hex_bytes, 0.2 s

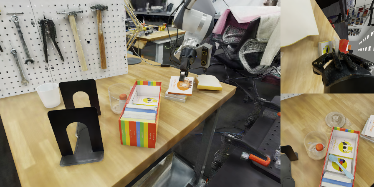R 181 311 674, -32 52 -79, -23 -85 -46, 14. Camera 382, -1 49 87, 100 1 0

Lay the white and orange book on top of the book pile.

8027D28117D57F2813FFE
